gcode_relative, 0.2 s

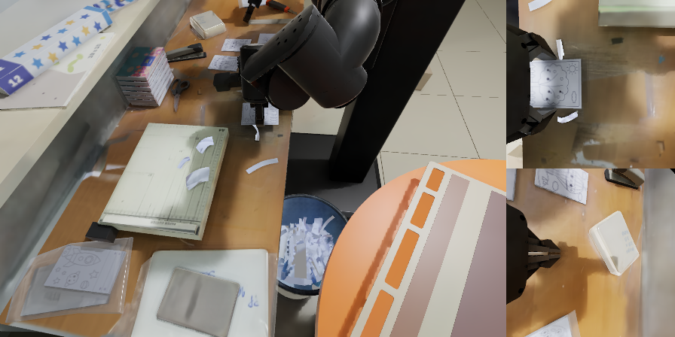R 340 -402 26, 49 3 -87, 6 -100 -1, 6. L 184 240 26, 1 -11 -99, 9 -99 11, 92. Camera 76 841 620, 14 -54 -83, -99 -15 -7

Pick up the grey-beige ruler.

T1 G91 G1 X-16.4 Y-0.8 Z0.6 A-0.4 B-0.4 C-0.4 S4.6
T2 G91 G1 X3.5 Y-27.4 Z0.2 A-0.4 B-0.1 C2.5 S81.7
